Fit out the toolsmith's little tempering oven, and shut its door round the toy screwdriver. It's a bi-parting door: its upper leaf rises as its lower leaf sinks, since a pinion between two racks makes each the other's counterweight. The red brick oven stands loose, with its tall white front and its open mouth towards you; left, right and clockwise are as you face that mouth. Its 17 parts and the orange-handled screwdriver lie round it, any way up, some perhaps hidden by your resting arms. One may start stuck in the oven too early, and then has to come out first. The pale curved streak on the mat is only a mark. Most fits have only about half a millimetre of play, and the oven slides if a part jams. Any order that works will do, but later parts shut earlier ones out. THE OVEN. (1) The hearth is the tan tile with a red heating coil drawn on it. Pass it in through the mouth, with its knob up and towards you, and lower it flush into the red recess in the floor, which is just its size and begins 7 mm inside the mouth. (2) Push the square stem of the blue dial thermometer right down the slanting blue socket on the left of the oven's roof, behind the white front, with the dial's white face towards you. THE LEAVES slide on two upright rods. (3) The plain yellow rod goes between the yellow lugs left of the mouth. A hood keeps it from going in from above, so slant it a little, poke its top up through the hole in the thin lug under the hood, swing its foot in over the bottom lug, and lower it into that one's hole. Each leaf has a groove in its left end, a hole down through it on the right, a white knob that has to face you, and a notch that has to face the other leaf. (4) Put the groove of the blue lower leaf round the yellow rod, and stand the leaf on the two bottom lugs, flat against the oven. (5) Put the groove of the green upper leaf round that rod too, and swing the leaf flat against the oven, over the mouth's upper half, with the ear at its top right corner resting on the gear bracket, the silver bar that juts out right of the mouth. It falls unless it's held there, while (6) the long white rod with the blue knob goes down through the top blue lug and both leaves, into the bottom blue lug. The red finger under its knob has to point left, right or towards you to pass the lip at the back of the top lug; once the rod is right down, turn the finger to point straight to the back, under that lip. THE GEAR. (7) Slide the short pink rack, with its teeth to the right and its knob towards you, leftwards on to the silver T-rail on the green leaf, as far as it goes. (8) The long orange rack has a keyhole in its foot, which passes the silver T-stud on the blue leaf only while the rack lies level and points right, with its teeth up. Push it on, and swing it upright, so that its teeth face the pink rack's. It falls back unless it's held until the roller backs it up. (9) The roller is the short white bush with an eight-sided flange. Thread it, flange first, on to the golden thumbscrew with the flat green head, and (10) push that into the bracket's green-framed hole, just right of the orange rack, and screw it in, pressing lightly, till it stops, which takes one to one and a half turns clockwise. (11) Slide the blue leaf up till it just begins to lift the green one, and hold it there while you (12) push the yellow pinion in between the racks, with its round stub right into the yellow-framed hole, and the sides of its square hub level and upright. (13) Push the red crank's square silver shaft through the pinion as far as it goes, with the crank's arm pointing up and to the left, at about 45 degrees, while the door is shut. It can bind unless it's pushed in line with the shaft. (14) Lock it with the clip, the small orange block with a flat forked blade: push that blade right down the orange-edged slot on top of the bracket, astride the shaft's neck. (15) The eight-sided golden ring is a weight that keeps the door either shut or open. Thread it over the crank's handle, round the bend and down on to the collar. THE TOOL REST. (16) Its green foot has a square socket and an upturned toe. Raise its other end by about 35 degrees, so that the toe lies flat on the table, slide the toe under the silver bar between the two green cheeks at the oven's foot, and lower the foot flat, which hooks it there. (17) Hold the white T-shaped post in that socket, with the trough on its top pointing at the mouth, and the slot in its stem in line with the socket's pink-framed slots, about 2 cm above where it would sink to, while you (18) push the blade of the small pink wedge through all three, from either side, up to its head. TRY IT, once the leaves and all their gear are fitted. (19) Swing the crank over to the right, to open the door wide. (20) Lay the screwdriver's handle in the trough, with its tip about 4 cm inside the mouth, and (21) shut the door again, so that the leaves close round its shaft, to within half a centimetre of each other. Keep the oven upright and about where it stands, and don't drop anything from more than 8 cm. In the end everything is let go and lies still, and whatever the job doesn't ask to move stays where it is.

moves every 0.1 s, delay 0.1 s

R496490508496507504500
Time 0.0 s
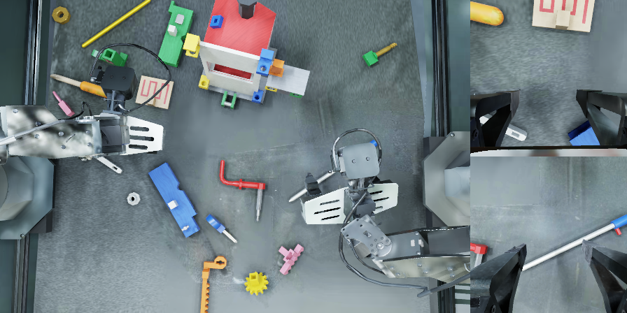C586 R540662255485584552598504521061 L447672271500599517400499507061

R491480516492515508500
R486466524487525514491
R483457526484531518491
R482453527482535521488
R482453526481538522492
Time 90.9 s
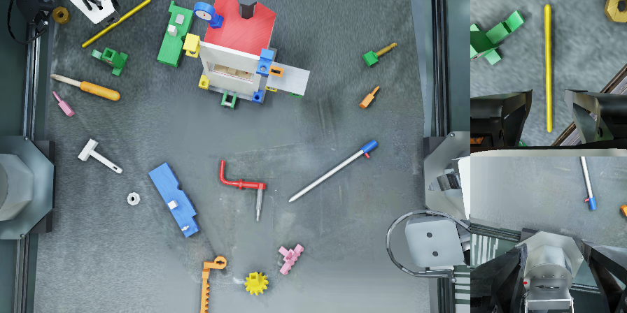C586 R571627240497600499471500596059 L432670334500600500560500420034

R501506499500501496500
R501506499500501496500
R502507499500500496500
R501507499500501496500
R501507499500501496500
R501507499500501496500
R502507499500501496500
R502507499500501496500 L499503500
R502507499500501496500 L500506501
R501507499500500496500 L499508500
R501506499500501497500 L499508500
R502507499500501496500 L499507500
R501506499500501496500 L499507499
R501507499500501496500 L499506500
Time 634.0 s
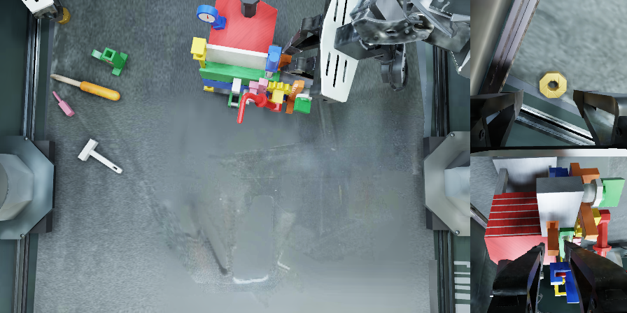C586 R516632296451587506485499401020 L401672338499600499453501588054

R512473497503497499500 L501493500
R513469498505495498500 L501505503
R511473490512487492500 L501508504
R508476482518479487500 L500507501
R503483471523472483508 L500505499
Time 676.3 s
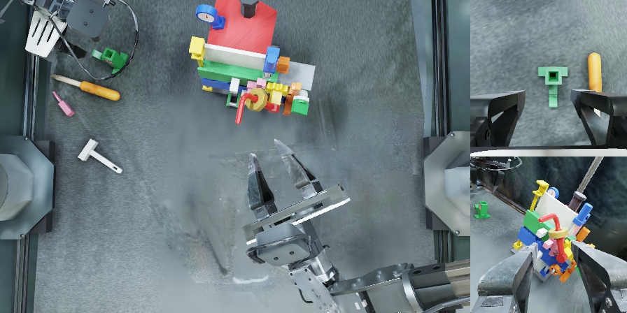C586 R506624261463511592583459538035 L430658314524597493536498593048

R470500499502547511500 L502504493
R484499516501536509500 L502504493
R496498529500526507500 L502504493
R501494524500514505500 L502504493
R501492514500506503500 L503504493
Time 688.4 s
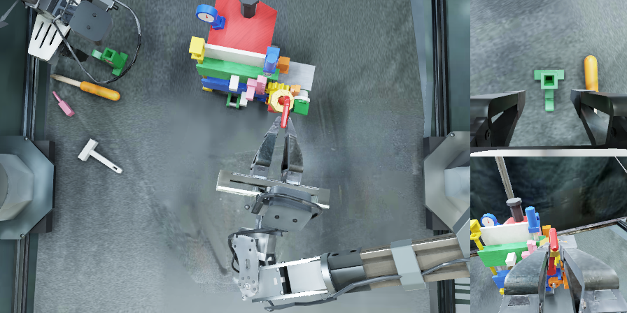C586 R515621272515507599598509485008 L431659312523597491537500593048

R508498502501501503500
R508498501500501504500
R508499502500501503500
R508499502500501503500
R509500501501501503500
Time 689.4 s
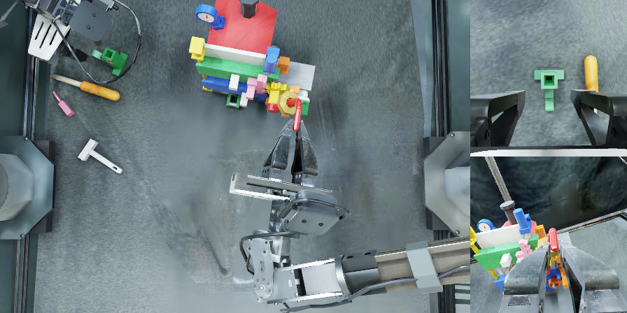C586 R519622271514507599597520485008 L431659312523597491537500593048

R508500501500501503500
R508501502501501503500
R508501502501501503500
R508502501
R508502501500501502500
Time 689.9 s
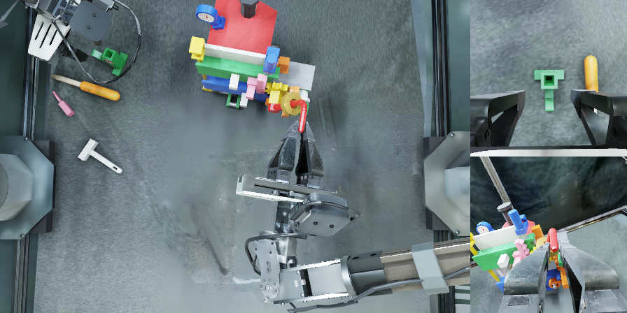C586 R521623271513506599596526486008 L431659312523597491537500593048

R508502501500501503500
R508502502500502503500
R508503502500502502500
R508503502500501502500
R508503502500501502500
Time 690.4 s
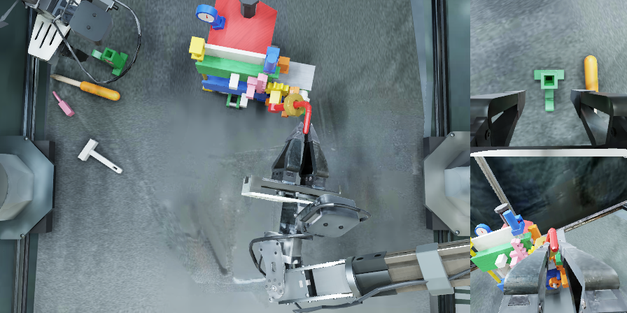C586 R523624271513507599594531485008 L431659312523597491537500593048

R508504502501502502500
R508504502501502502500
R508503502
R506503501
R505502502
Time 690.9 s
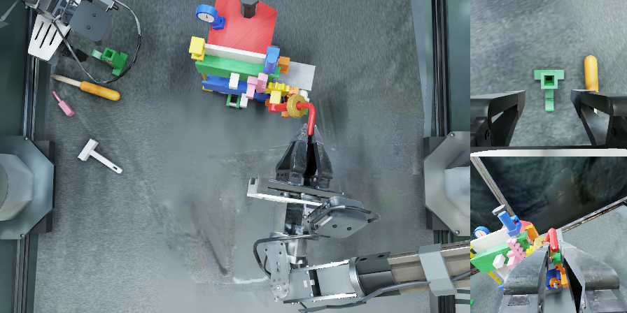C586 R524625270513506599592535486008 L431659312523597491537500593048

R504501502
R504501502
R504501502
R504501502
R504501502
R504501502
R504501502
R503501502
R503500502
R503500502
R503500502
R503500502
R503500502
R500500500500500500500
hold
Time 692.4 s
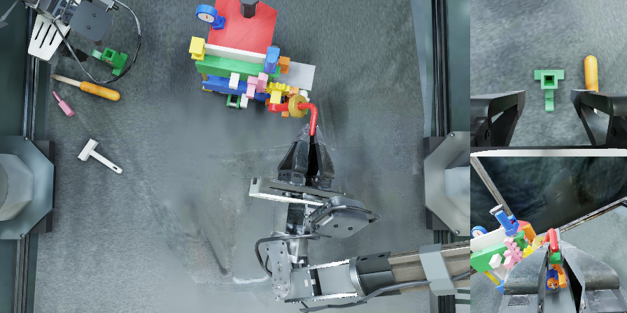C586 R525626270513506599593535485008 L431659312523597491537500593048

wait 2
R500500500500500504500
R500501500501501509500
R500501500502500513500
R500501500503500515500
R501502500503500515500
R502502500503500515500
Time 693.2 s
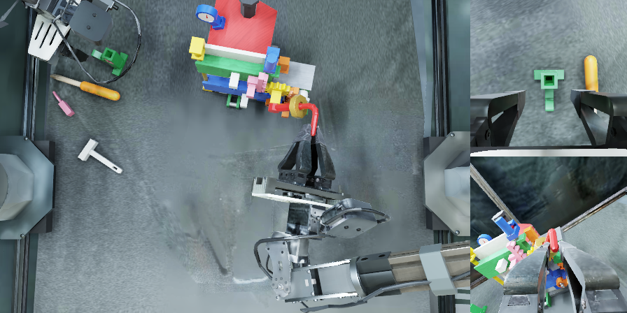C586 R526626270514506599586549485008 L431659312523597491537500593048

R502503499503499512500
R502503499502499509500
R502503499501499505500
R502503499
R503503500
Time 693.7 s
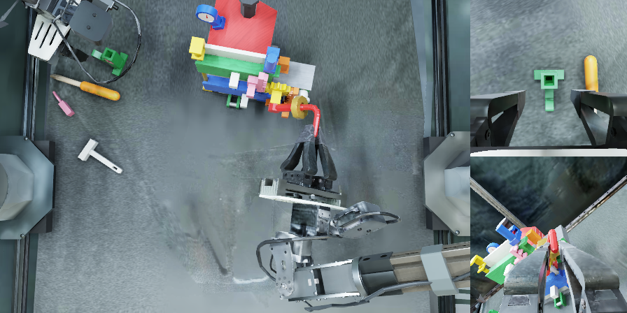C586 R527627270513505599577562487008 L431659312523597491537500593048

R502504500
R503504499
R503505499
R502504499
R501503499
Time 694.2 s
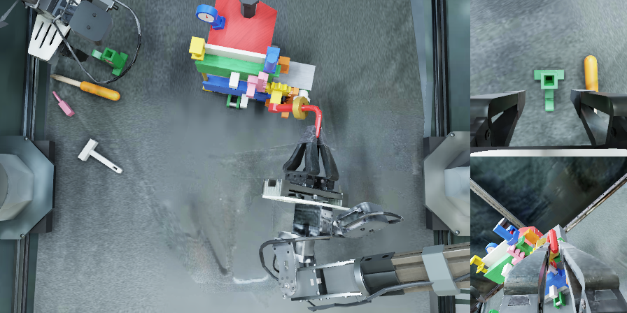C586 R528628270512505599576563487008 L431659312523597491537500593048

R501502500
R501502499
R500502499
R501502500
R501502499
R500502500
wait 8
L501505499
L502507499
L502510498
L503510497
L503510497
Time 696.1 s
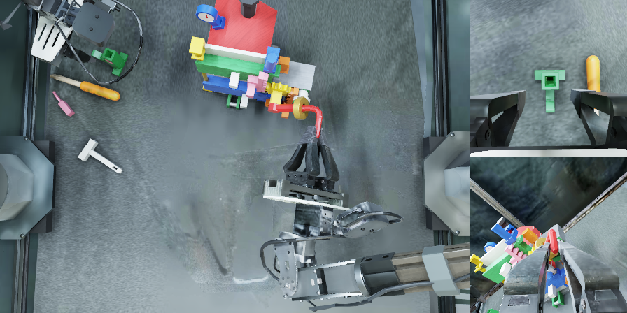C586 R528629270512506599577563487008 L431661312523597491536500593048

L503508497
L502507497
L503507497
L502506497
L503506497
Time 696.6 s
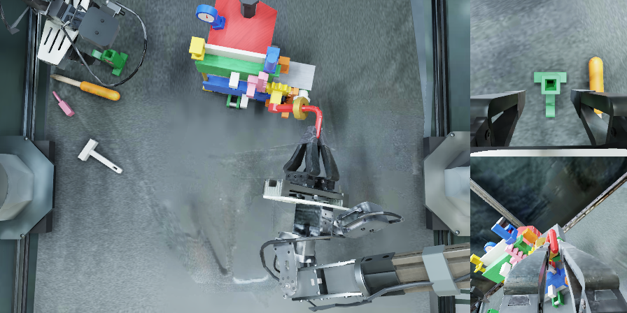C586 R528629270512506599577563487008 L432664312523597491536500593048

L502506497
L502506497
L501506497
L502504497
L502504497
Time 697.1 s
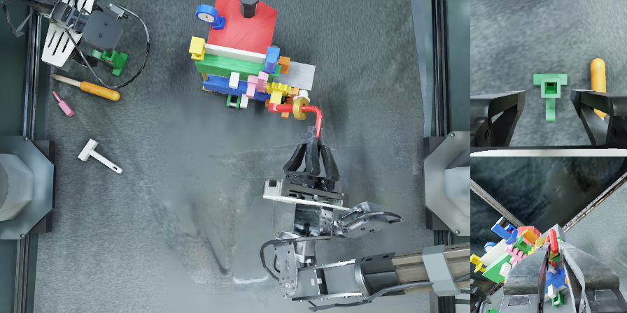C586 R528629270512506599577563487008 L432666312523597491536500593048

L502505497
L502505497
L502506497
L502505498
L502506497
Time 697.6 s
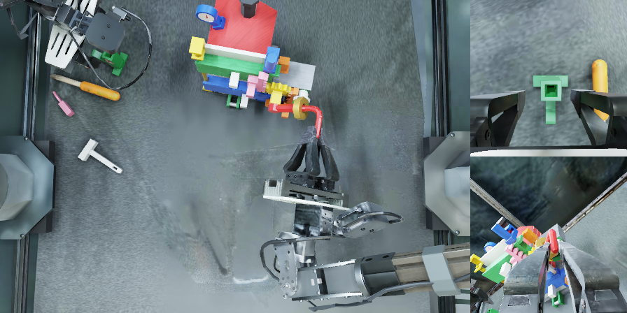C586 R528629270512506599577563487008 L433667312523597491536500593048

L501504497
L501502497
L501502497
L501502497
L501502497
L501501497
L500501498
L500501498
L500501498
hold
L500501498
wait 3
L500501498
hold
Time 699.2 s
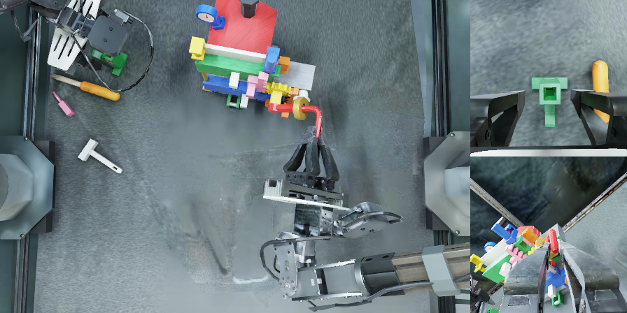C586 R528629270512506599577563487008 L433669311523597491536500593048

hold
hold
L500500499500500499460
L500500499500500500460
L500499500500500500466
L500499500500500500479
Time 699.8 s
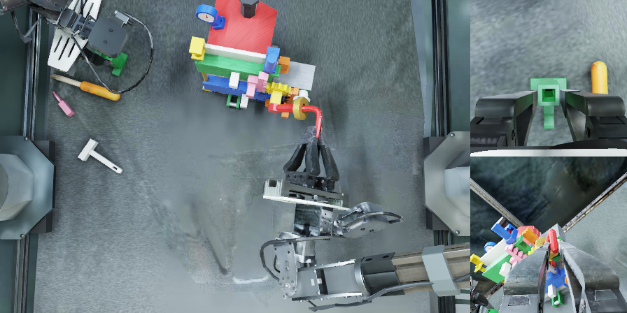C586 R528629270512506599577563487008 L433669311523597491537500593022

L500499501500500500479
L500499501500500500479
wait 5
L500499502
hold
hold
hold
L500499502
hold
R500500500500500500516
R501500500500500500516
R501499500500500500510
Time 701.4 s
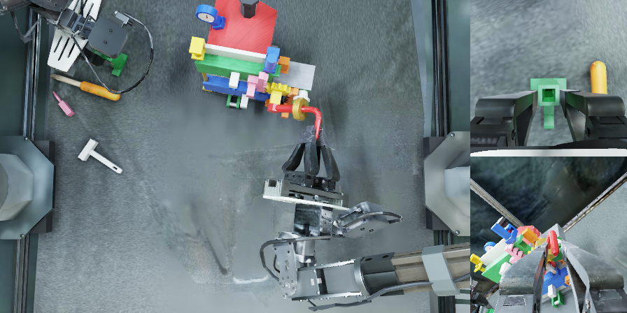C586 R528629270512506599577563487017 L433669311523597490537500593022

hold
hold
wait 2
R498499489 L501488500
R497498479 L500478499
R494497469499498500500 L505465493499500497490
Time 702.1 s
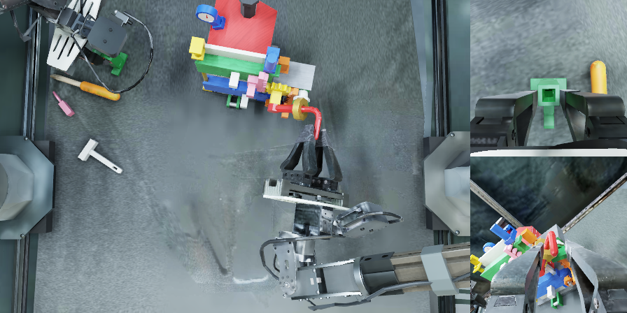C586 R528629269513505599577562486023 L433667311523597490538500593022

R493497464499496499500 L508458486498501494490
R485496459496488493505 L520459467496503491490
R479495456494480487505 L530462450495504489490
R469492458491470481507 L537468437494505488490
R464488463489465479505 L537474430492505488490
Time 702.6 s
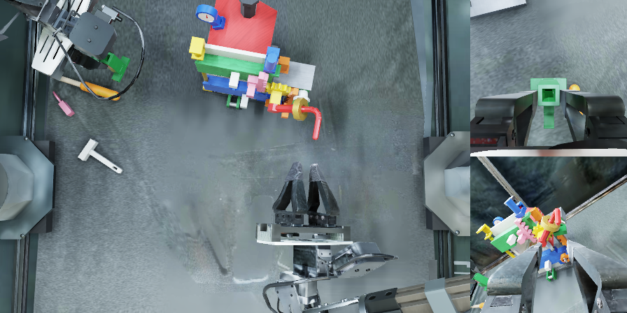C586 R523629255498509600586550497028 L441651301533593486541499591022

R462483468488463478507 L536478429491505488490
R463483470489463478505 L535479429491505488490
R463482467489462478507 L535478430491505487490
R464480464488462478505 L534478431491505487490
R465480461487462478500 L533476432491504487490
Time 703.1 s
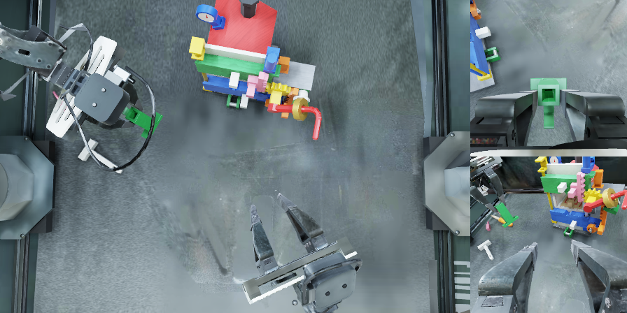C586 R507624241455533583589516542037 L458640272549583474548499587022

R464479459486463478500 L533475432491504488490
R462487469486467481500 L533473433491504489490
R461495481487472484500 L533472435492504489490
R466504495490482491500 L530473444493504491490
R471509504493491497500 L527473452495503492490
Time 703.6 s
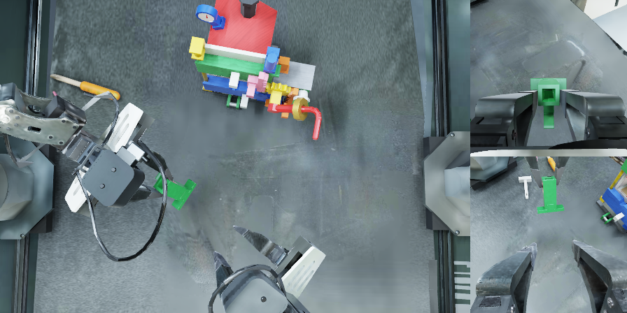C586 R493622229439563548559496580039 L474629244560570462554499584022

R481506502496496500500 L517484472497501496490
R489500499497498501500 L509492487
R494494495498499502500 L504497497
R495494495498499502500 L502500500
R495494495498499503500 L503499500
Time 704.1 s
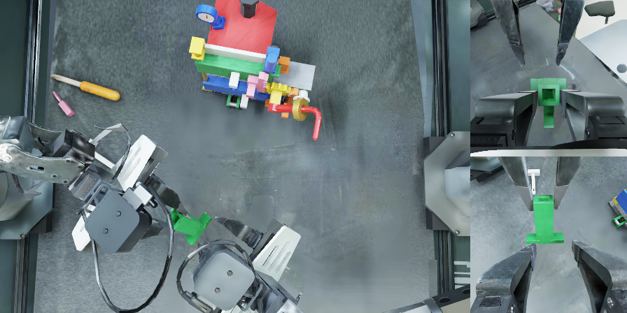C586 R488625231439567542555497583039 L479623235563566458557498582022

R495493495499499503500 L503499501
R496493495 L502500500
R496493496 L502500500
R497495496 L502500500
R497494496 L502500500
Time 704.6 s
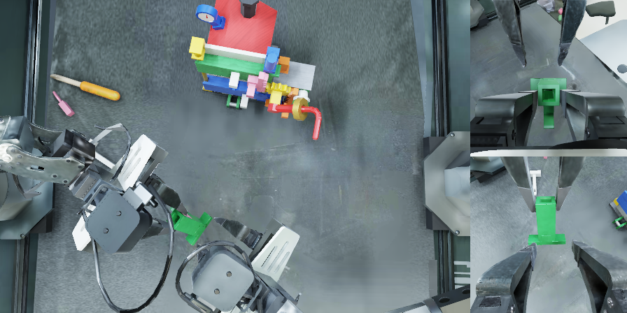C586 R488625231438566542555498584039 L479623235563566459556498583022

R497494496 L502500500
R497495496 L502500500
R497495496 L502500500
R497495496 L502499500
R497494497
R497496497
R498497496
R498496497
R498495497
R498497497
R498497496
R498497497
R498497497
R498496497
R498497497
R499499498
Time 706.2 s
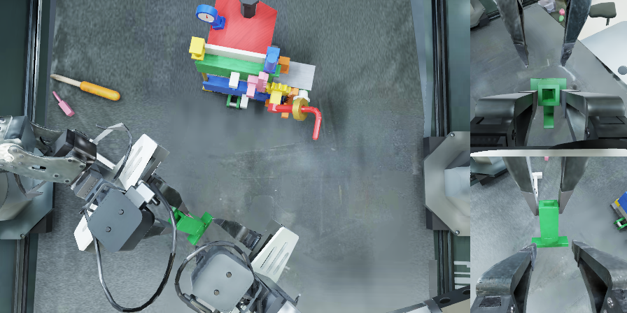C586 R487624230437566542555499584039 L480623235563565459556498583022

R499498498
hold
hold
hold
hold
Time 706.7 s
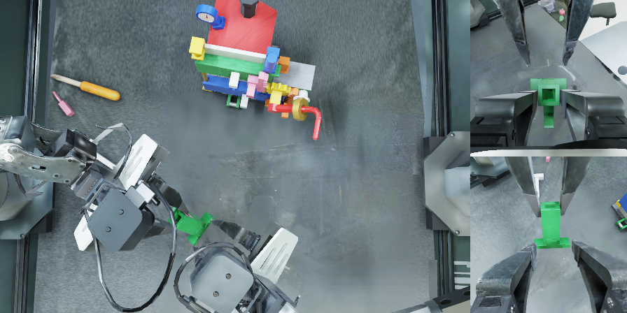C586 R487624230437566541555500584039 L480623235563565459556498583022

R498504501500500499500
R496505502
R494506504499500498500
R494505505
R494505507
R495503508
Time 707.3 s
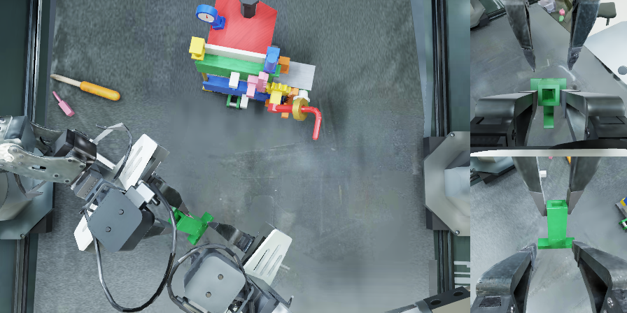C586 R485625229437567540554500584039 L480623235563565459556498583022

R495503508
R496503508500501499500
R495503508
R496504507
R496504507
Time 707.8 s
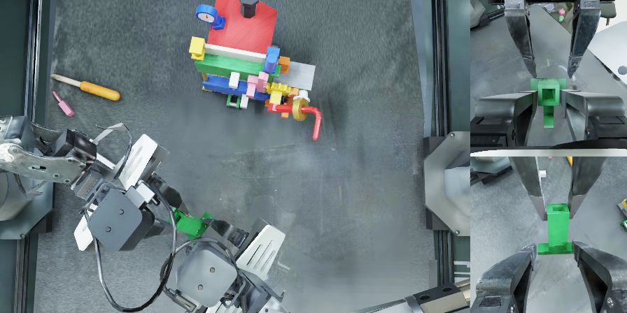C586 R484627230438567540554500584039 L480623235563565459556498583022

R496504507500501498500
R496503508
R496503508
R496504509
R496504508
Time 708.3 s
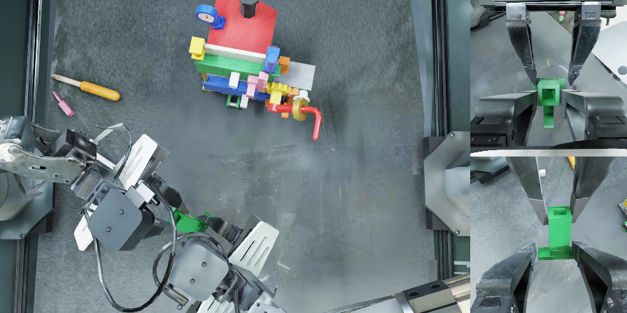C586 R482629231439568541555499584039 L480623235563565459556498583022

R497503508
R497501507
R499500506
R499500505
R499500505
R499500505
R499500505
R500500506
R500500506
R500499505
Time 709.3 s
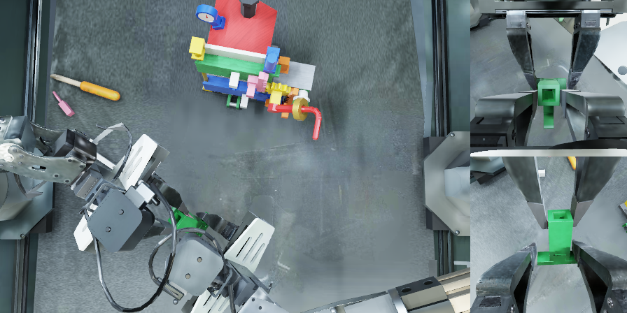C586 R481630232439568541555499584039 L480623235563565459556498583022

R500499504
R500499503
R501500504
R501500504
R500499503
R500499503
R501500504
R501500504
R500499503
R501500504
R501500504
R500499503
R500499503
R500500503
R500500503
R501500503
R500500503500500500461
R500500503500500500461
R501500502500500500475
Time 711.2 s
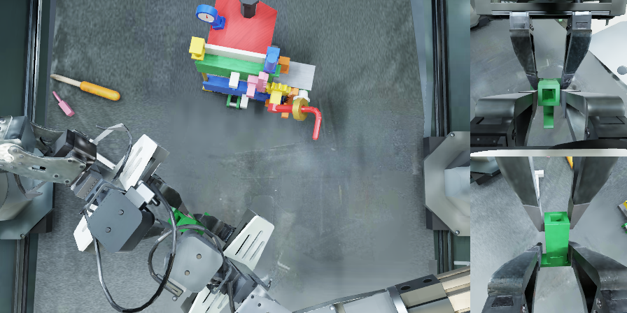C586 R481630233440568541555499583024 L479623235563565458556499583022

R500499501500500500479
R500499501500500501479 L500500502
R500499501500499501479
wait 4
L501499501500499499514
L501499501500499499513
L501499501500500499511
R502499501
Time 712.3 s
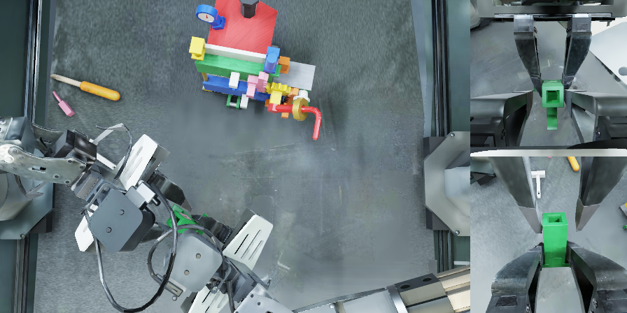C586 R480630233439568540554499584022 L480623235564565459555498583033

R501498502
R501498501
R501496501 L492494504
R501497501 L485486510
R501497501 L479480514501499502500
